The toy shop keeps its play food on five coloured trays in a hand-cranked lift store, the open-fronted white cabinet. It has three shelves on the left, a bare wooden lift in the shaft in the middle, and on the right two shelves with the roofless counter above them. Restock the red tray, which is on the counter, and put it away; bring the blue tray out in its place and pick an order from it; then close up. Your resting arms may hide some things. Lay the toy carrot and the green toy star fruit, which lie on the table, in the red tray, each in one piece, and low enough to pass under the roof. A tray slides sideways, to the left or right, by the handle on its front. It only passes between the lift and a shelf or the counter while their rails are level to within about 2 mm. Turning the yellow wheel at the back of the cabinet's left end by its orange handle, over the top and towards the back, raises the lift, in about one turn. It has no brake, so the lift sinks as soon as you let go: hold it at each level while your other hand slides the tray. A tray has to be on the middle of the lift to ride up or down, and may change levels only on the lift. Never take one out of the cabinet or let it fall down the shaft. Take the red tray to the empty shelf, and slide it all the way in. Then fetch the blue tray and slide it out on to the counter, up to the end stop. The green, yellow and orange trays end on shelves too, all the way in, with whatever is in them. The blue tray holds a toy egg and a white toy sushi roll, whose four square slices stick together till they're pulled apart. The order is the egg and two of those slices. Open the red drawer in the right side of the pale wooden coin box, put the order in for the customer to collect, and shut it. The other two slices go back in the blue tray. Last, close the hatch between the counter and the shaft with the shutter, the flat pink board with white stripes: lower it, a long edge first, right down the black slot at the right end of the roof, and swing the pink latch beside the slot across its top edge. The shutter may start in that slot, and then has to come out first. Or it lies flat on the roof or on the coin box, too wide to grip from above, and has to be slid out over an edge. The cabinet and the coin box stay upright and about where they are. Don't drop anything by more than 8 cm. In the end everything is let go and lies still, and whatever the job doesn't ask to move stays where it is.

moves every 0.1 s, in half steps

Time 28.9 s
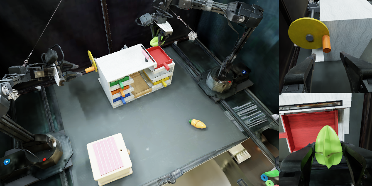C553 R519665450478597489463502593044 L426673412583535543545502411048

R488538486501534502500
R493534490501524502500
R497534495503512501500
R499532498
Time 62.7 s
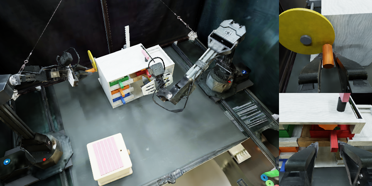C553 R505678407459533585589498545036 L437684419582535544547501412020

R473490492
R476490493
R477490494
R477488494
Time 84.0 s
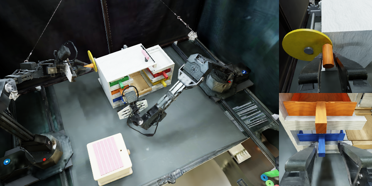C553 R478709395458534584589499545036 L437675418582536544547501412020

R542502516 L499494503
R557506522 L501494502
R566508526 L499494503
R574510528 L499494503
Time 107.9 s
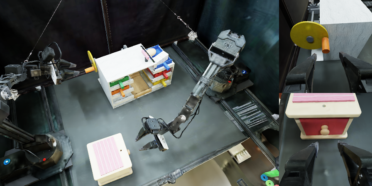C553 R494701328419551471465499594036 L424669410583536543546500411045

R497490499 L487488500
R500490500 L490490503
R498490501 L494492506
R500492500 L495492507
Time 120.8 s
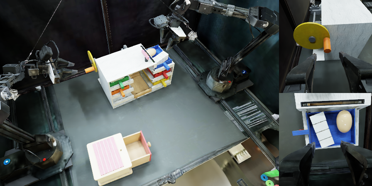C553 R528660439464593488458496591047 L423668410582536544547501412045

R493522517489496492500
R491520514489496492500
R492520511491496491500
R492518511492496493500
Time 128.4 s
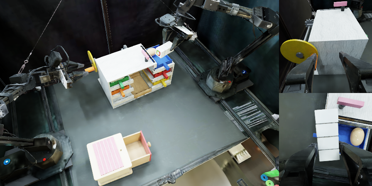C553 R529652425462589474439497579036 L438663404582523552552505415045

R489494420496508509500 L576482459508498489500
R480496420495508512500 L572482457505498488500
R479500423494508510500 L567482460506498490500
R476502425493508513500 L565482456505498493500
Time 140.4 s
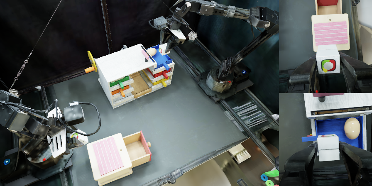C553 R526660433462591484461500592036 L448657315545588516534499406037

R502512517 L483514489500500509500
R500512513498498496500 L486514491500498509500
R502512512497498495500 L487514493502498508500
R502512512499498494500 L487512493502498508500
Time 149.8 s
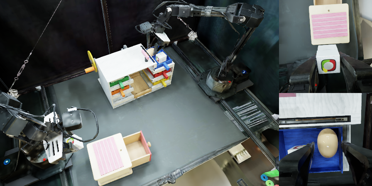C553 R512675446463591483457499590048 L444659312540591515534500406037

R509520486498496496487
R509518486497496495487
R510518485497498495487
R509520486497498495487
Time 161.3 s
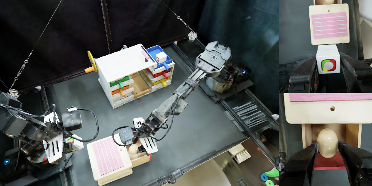C553 R492699324461591486464499593036 L444659312540591515534500406037

R480556509499502507500
R472542503498502510500
R463530504498502510500
R461522503498502508500
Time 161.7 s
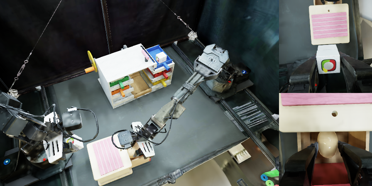C553 R489706323456588484465499594036 L444659312540591515534500406037

R458514502498502508500
R466504504498502505514
R480500506499502503506
R488498507
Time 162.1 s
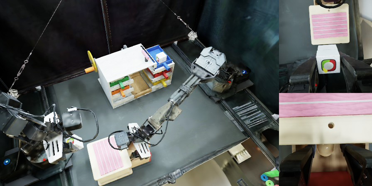C553 R485707322453587483465499594044 L444659312540591515534500406037

R494500506
R494500506
R494500506
R494498506
R509484509502500499500
R521466514502502495500
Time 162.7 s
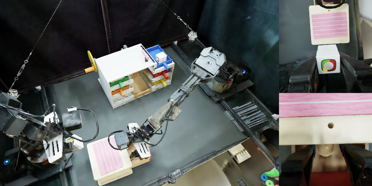C553 R485707323454587484466499594042 L444659312540591515534500406037

R531440520502502492500
R537416519502500492500
R541402517502498492500
R542394511502498492500
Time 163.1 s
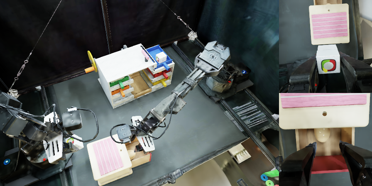C553 R491696326460591487467499594042 L444659312540591515534500406037

R541388510
R540384508499498498500
R526418506
R513452502
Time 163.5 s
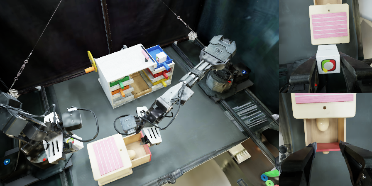C553 R496683328462592488467499594042 L444659312540591515534500406037

R506474499
R504478498
R504478498
R504480498
R502480499
R502480499
R504478498
R504478498
R502478499
R502478499
R504478498
R504480498
R502478499
R504478498
R502478499
R504480498
R504478498
R504480498
R502478499
R504478498
R502478499
R502478499
R504478498
R522476507498500508500 L529504498506502506500
R538472512499500514500 L558506498510504510500
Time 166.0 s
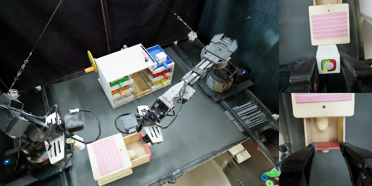C553 R498681328460591488467498594042 L447660312538591516533503406037

R555476514500500516500 L581506500513506511500
R542484511501500511500 L558502498508504507500
R544486515499500512500 L558506498504504507500
R551486523499502514500 L566512496503506510500
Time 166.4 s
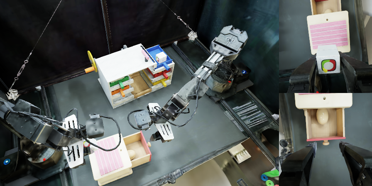C553 R505679330453588488469496595042 L458662312531593521529511405037

R561482524498500517500 L579518499502506512500
R569482522499498519495 L582516504507506512500
R570486526497498520495 L582514506508506511500
R571486528497496520500 L582514509510506510500
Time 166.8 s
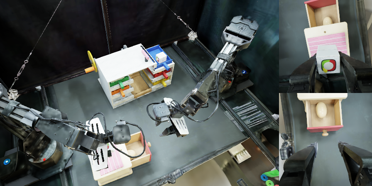C553 R517676334444581486470496595038 L472667312523594525524519405037

R571488530497496520500 L582512517509506509500
R570492533497496520500 L579512526511506508500
R572494532495494521500 L578510531511506508500
R572496534495492521500 L569518536501502506500
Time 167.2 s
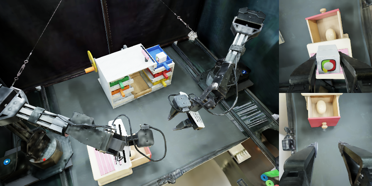C553 R529673338434573481469497595038 L485672316516594530517527405037

R570498533496490518500 L558520537493498504500
R562500531498492517500 L548518535487494500500
R543506525499494512500 L534510525490496498500
R523508517504496507500 L526504518484492495500
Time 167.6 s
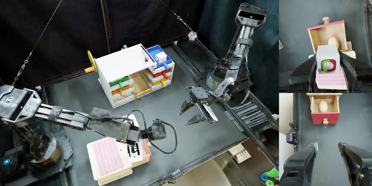C553 R538670342429565475466499594038 L493678322512596525519523405037

R507512512505498502500 L519504515481490494500
R500514509 L517504516481490494500
R500514509 L515500515483492493500
R500514509 L513494507487494493500
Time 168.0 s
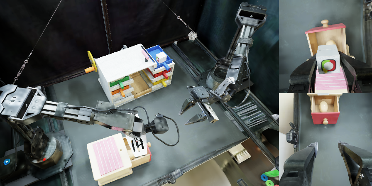C553 R539670342428565474465499594038 L495681324511598516524513404037

R500514509 L510492506489494492500
R500516509 L510492506486492491500
R502516508 L509494509484490491500
R499512507 L507496510485490492500
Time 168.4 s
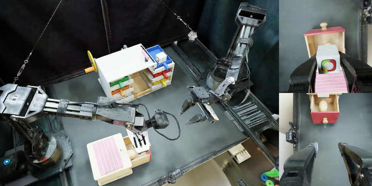C553 R539671343429565475465499594038 L497681325513599509530505405037

R498510505 L503498510486492494500
R498510505 L500498504491496496500
R499510507 L500494500495498496500
R498510505 L497492499
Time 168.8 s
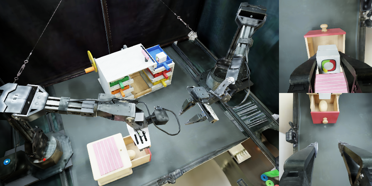C553 R539671343429565475465499594038 L497682326514599506532501405037

R498510505 L496492497
R498510505 L497490499
R498510505 L497490499
R498510505 L497490499
R498510505 L497490499
R499510507 L497490499
R498510505 L497490499
R498508505 L497490499
R498510505 L499490498
R498510505 L499488498
R498510505 L498488501
R498510505 L498488501
R498510505 L498488501
R500510504 L498488501
R498510505 L498490501
R498508505 L498488501
R498508505 L498490501
R498506505 L498492501
R497506504 L497490499
R498508505 L500490500
R500508504 L501490502
R498508505 L500490500
R498506505 L502514504
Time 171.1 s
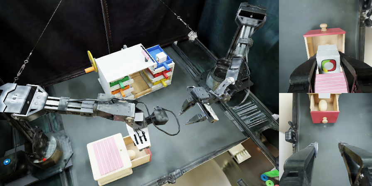C553 R539671343429565475465498594038 L497683326514599505533500405037

R497508504 L503536505499496498500
R497506504 L504554507
R497504504 L504564507500494500500
R499508503 L503568505
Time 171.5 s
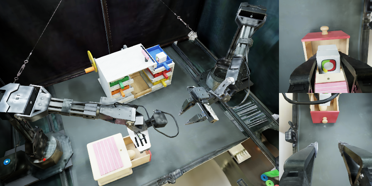C553 R539671343429565475465498594038 L498691327515599505534499406037

R497504504 L500568504
R498506505 L500568504
R497508504 L499566503
R497506504 L498562501
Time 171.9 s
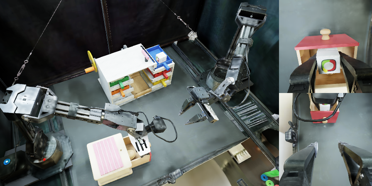C553 R539671343429565475465498594038 L498703327516599505535499406037

R498506505 L498556501
R497506504 L496548502
R499508503 L499540503
R497506504 L498526501500500500514
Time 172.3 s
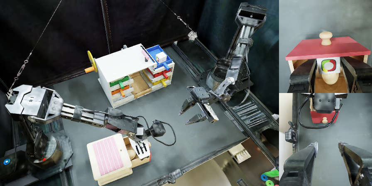C553 R539671343429565475465498594038 L498710327516599505534499406039

R497508504 L496514502500498500507
R497508504 L499506503
R497506504 L496504502
R497506504 L496504502
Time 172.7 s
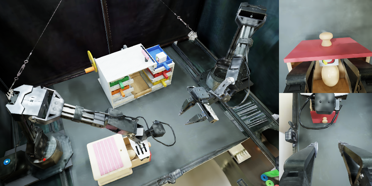C553 R539671343429565475465498594038 L498711327516599505535499406045

R497508504 L498504501
R497506504 L496504502
R497504504 L501480502
R497506504 L504456503
R497506504 L505438502
R497506504 L510426502499500494500
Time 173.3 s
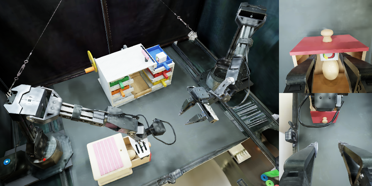C553 R539671343429565475465498594038 L497706328514599505535500406045

R498506505 L507422501499500494500
R497506504 L506420499
R497506504 L506410499
R497508504 L505404502
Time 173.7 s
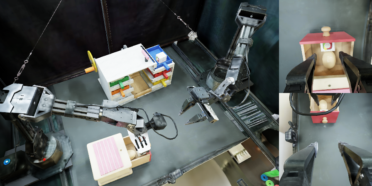C553 R539671343429565475465498594038 L497694328514599505535500406045

R497508504 L505430502
R497508504 L504460500
R497508504 L504480500
R497508504 L506484499
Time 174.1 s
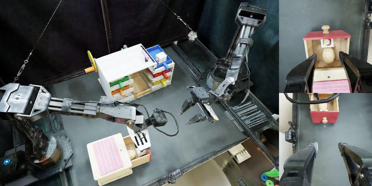C553 R539671343429565475465498594038 L497689328514599505535500406045

R498506505 L507484501
R499506503 L505484502
L507484501
L506484499
R499504503 L504486500
R501506502 L504486500
R500504500 L504486500
L504486500
L505486502
L505488502
L504490500
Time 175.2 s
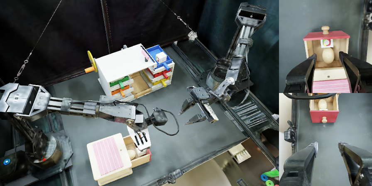C553 R539672343429566475465497594038 L498688328515599505535499406045

L503494501
L504492498
L503494501
L503494501
L502494499
L503494501
L502494499
L502494499
L503494501
L502494499
R485524497499502503494 L474494489498500505500
R471546493498502505494 L447492476497500511500
R461558491497502506492 L428496466494500514500
R459562490497500506487 L420498461493500517506
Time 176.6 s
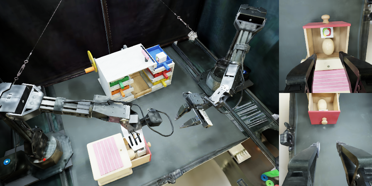C553 R534679341427563475466498594027 L490686325510599503536499407045

R459564490498500508489 L418500460494500519506
R462558493498500508495 L421500463493500517500
R463556490498498508491 L421502463493500517505
R461560491499498507494 L418500462493500517505
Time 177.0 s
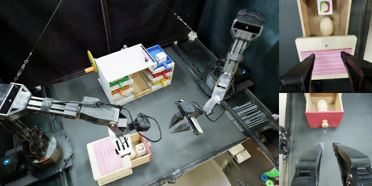C553 R527690339424559474467499594015 L477685319501600499536499407053

R464558492499500507495 L422502465496500518500
R459550488498500508500 L422500465494500519506
R455546483498498508500 L417502463494500519505
R456534485498498505500 L429502470495500516500
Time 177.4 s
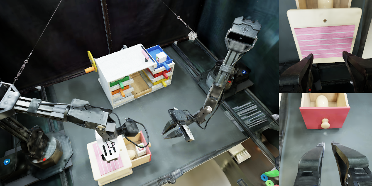C553 R521701337422557473466498594011 L464684314493600496537499407058

R447524481 L432506471496500518500
R439520476 L428508471495500521500
R431508473495502503500 L436514473495500521500
R426496476495504503500 L448516480496500518500
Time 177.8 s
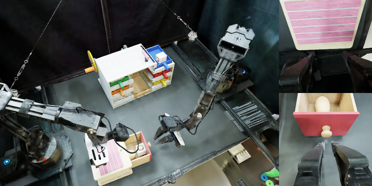C553 R511706333422556473466498594011 L454684310484599493537499407058

R425486474495502503500 L468516487498500513500
R428484475 L483512493500500509500
R426480476495502503500 L488510495499500507500
R424480477495504503500 L491508496501500506500
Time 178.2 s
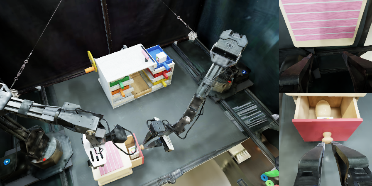C553 R500707329422556472465498594011 L452684309483598492537499407058

R430480476495504503500 L491510496501500506500
R435478480495504503500 L492510498501500506500
R446480484494504501500 L491510496501500506500
R456478485494502501500 L491510496501500506500
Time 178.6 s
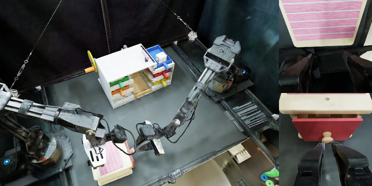C553 R491707325422556472465498594011 L452684309482598492537499407058

R459480490495502503500 L492510498
R459478490495504503500 L492510498
R499472503496502505500 L492510498
R538466516494502506500 L492510498
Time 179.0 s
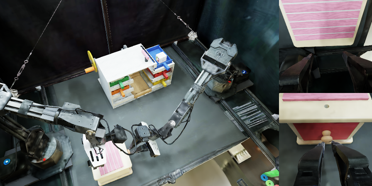C553 R488708326422556473466498594011 L452684309482598492538499407058

R545464517494500506500 L491508496
R552444508493498513510 L492508498
R552440508492498518510 L496506497
R549438508492498520506 L496506497
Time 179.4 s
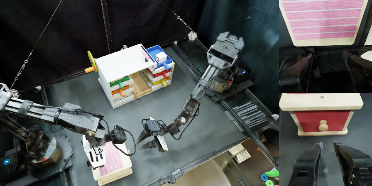C553 R496704329419551472467499594021 L451685309481598492537499407058

R535452502494498514500 L496506497
R527456504493500513514 L496506500
R527458504493500513514 L497506499
R525456505493500513507 L497506499
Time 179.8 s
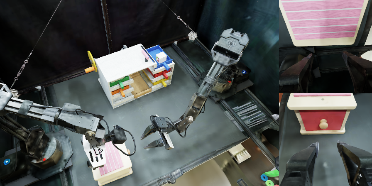C553 R500701330416546471467498594034 L451685309481598492537499407058

R524460503493498513500 L497506499
R520462503494500510500 L496506497
R518464500494500510500 L497504499
R518464500493500508500 L497504499
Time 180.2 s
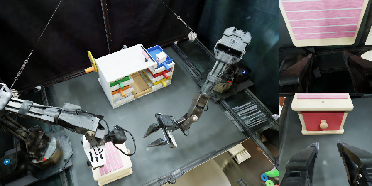C553 R503699331414542471467498594034 L451685309481598492537499407058

R519466501493500508500 L497506499
R516466500493500508500 L497506499
R513470500494500506500 L497504499
R510474497496498505500 L497506499
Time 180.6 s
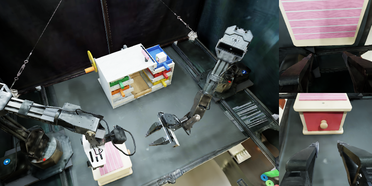C553 R505697332413540470466498594034 L451685309481598492537499407058

R505472497495500503500 L497506499
R505474497495500503500 L497504499
R505476497 L497504499
R505476497 L497506499
R504476498 L497506499
R505476497 L497504499
R505476497 L497506499
R505476497 L497506499
R504476495 L497504499
R505476497 L497506499
R505476497 L497506499
R505476497 L497504499
R505478497 L497506499
R505476497 L497506499
R505478497 L497504499
R504474498495500503500 L497506499
R505476497 L497506499
R505476497 L497506499
R506476494 L497504499
R505478497 L497504499
R505476497 L497504499
R505478497 L497504499
R504474495495500503500 L497504499
R505476497 L497510499
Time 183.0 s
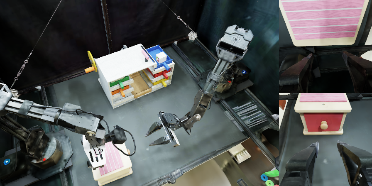C553 R505696332413539470466498594034 L451685309481598492537500407058

R505484497 L496516502
R504484498 L496518502
R504486498 L497518504
R504486498 L496520505
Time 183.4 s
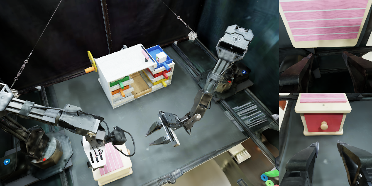C553 R505696332413539470466498594034 L451687309480598492538500407058

R504486498 L496518505
R504486498 L497518504
R504486498 L499520503
R504486498 L500520504
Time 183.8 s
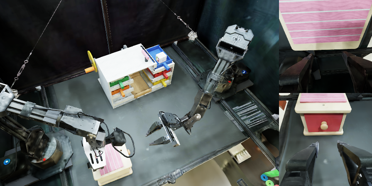C553 R505696332413539470466498594034 L450690309480598492537500407058

R504486498 L500520504
R504486498 L499522503
R504488498 L499520503
R502494499 L499520503
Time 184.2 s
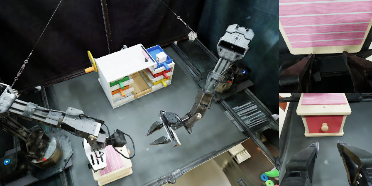C553 R505695331413538469466499594034 L450693309480598492537500407058

R502496499 L499520503
L499520503
L497520504
L500500500
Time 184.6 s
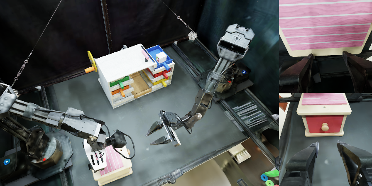C553 R506694331413538469466499594034 L450694309481598492537499407058

R498496501 L500500500500500500500
L498502501
hold
L513500507
L526498515
L535498520
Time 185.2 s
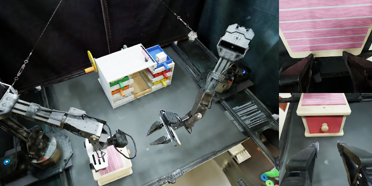C553 R505694331413538469466499594034 L452694310480598492537500407058

L543498520
L543502520501498497500
L542502519
L542500519
